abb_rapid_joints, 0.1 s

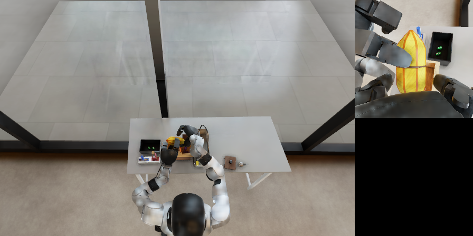R joints -82 -14 42 29 -4 61 30, 382 46 218, -27 66 -70, 96 26 -12, 62, tips -25 62 126, -24 133 118, -53 60 56. L joints -28 33 -49 -17 72 49 27, 362 74 229, 96 -8 -28, 22 -42 88, 45, tips 4 55 129, 4 109 133, 42 40 59. Camera -97 22 1204, 53 4 -85, 5 -100 -1
T_ROB_R: MoveAbsJ [-81.5,-13.6,41.8,29.0,-4.3,61.5,29.9], vmax, fine, tool0;
T_ROB_R: g_MoveTo 62.0;
T_ROB_R: Set_thumb [-24.6,61.5,126.0];
T_ROB_R: Set_index [-23.8,133.5,118.2];
T_ROB_R: Set_middle [-53.3,59.9,56.4];
T_ROB_L: MoveAbsJ [-28.2,33.5,-48.8,-16.5,71.7,49.4,27.3], vmax, fine, tool0;
T_ROB_L: g_MoveTo 45.4;
T_ROB_L: Set_thumb [4.2,55.1,128.8];
T_ROB_L: Set_index [4.4,109.2,133.0];
T_ROB_L: Set_middle [42.3,40.3,58.5];

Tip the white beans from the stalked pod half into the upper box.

T_ROB_R: MoveAbsJ [-80.0,-11.1,41.5,28.2,-4.9,63.6,27.2], vmax, fine, tool0;
T_ROB_R: g_MoveTo 69.2;
T_ROB_R: Set_thumb [-24.5,61.9,126.0];
T_ROB_R: Set_index [-23.6,132.8,118.1];
T_ROB_L: g_MoveTo 0.0;
T_ROB_L: Set_thumb [4.2,55.2,128.8];
T_ROB_L: Set_middle [42.3,40.3,58.4];
